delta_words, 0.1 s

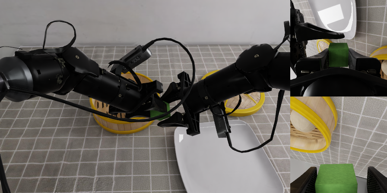R 42 380 312, -70 70 13, 5 24 -97, 49. L 23 366 312, 70 69 19, -72 68 16, 31. Camera 532, 0 72 69, 100 0 0

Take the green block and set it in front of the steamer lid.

R up 2 away 4 tipaway 2 close 35 L up 1 tipaway 0 close 16
